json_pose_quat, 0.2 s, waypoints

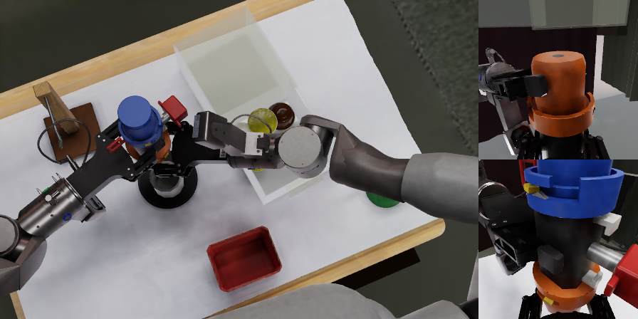R 431 27 154, 45 85 -27, 88 -47 1, 52. L 433 26 233, 32 -95 0, 95 32 1, 48. Camera 97 9 1214, 24 -10 -97, -39 -92 0
{"right": {"position": [0.431, 0.027, 0.154], "rotation": [0.309, -0.681, -0.414, -0.519], "gripper": 0.052}, "left": {"position": [0.433, 0.026, 0.233], "rotation": [0.576, 0.417, 0.572, -0.408], "gripper": 0.048}}

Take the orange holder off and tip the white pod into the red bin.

{"right": {"position": [0.424, 0.029, 0.152], "rotation": [0.227, -0.737, -0.306, -0.559], "gripper": 0.038}, "left": {"position": [0.426, 0.027, 0.231], "rotation": [0.627, 0.321, 0.633, -0.320], "gripper": 0.034}}
